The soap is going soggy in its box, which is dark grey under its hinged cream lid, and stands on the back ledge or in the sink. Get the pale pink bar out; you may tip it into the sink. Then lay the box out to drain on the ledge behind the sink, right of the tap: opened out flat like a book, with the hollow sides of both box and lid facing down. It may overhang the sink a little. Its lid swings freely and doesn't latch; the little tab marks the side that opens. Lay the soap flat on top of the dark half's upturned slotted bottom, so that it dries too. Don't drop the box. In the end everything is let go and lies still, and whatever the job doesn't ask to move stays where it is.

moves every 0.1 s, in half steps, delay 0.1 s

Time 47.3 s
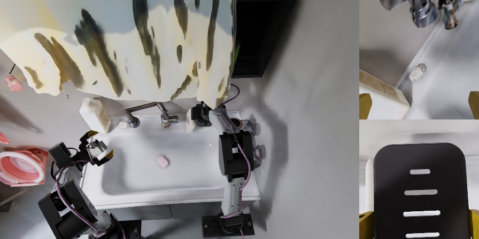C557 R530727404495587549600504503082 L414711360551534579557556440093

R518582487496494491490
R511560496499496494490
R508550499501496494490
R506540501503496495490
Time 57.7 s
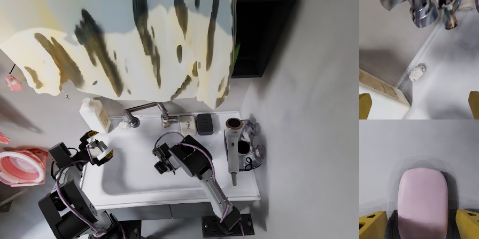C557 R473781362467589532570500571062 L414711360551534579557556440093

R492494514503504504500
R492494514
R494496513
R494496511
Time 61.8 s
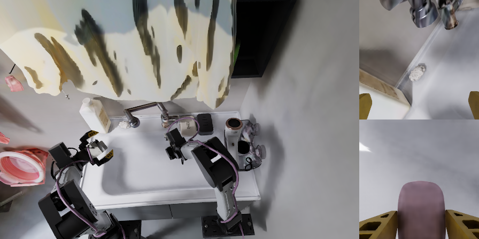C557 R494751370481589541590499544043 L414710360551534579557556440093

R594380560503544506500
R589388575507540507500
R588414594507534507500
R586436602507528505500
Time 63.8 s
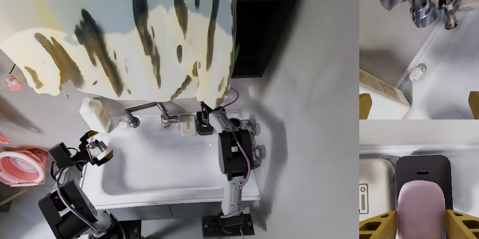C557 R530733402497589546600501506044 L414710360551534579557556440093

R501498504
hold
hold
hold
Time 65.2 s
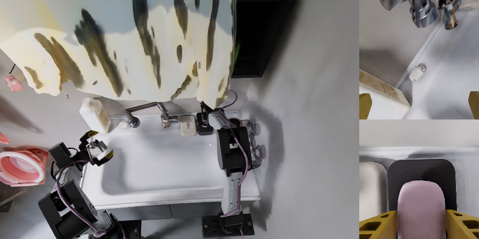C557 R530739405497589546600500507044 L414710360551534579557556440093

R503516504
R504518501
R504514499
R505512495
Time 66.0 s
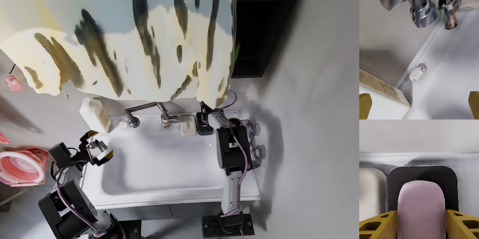C557 R530740406497588548600500507044 L414710360551534579557556440093

R504512491
R504512491
R503510493
R501506496
hold
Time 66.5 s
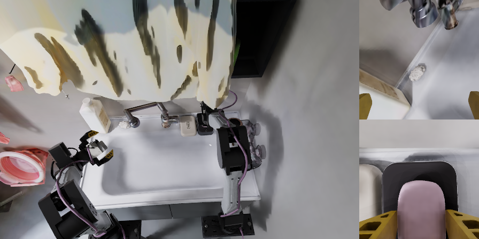C557 R531741406497588547600500507044 L414710360551534579557556440093

hold
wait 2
R500502498500500500521
R500502498500500500521
R500502498500500500513
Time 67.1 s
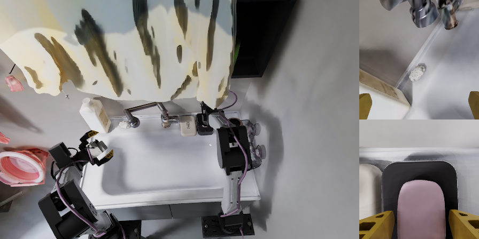C557 R531741405497588547600500507057 L414710360551534579557556440093

hold
R498496502
hold
R498486502
R500476502
R495458495
R490440490
R477420474
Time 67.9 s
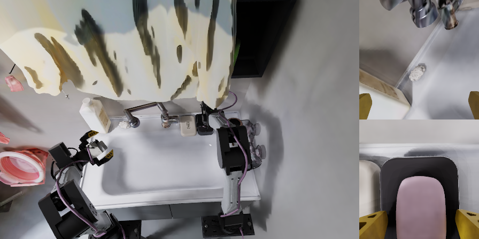C557 R531742404497589546600500507064 L414710360551534579557556440093

R467400463
R450390450508500501500
R446400437
R457428435
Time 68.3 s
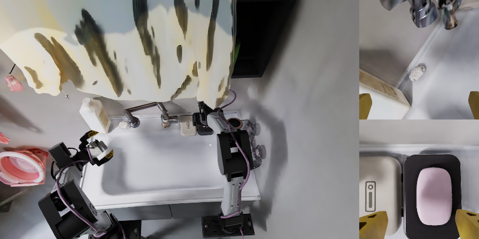C557 R524729399495588548600500510064 L414710360551534579557556440093

R473446440498506498500
R490464459498508498500
R501472473498508498500
R505476485500506498500
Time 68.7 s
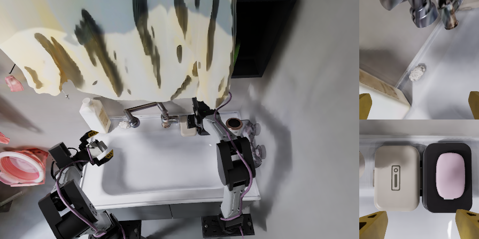C557 R520726393495588546600501509064 L414710360551534579557556440093

R504476487
R502474489
R502474491
R501474494
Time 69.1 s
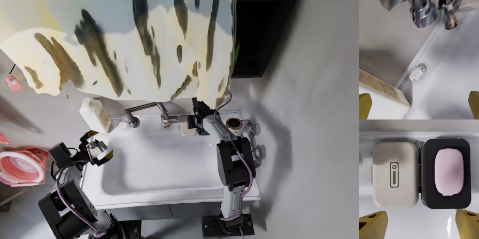C557 R521725392496589546600500508064 L414710360551534579557556440093

R499480496
R500490498
hold
hold
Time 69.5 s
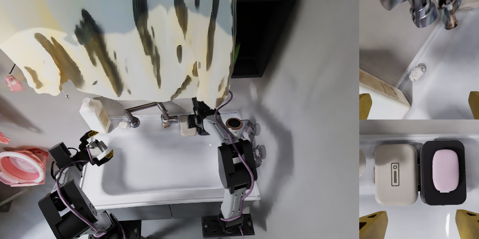C557 R521722391497588547600500507064 L414710360551534579557556440093

hold
hold
hold
hold
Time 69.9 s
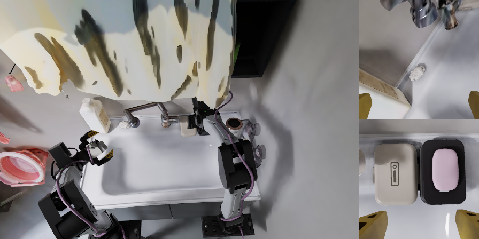C557 R521722391497588547600500507064 L414710360551534579557556440093

hold
hold
hold
hold
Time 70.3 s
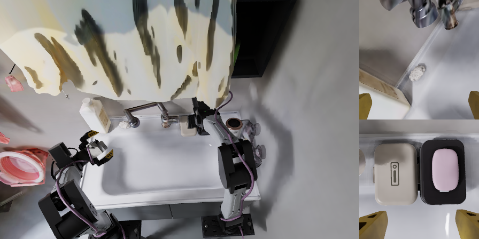C557 R521722391497588547600500507064 L414710360551534579557556440093

hold
hold
hold
hold
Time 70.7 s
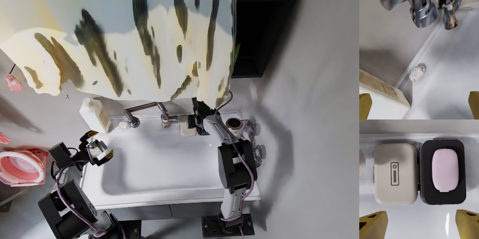C557 R521722391497588547600500507064 L414710360551534579557556440093

done
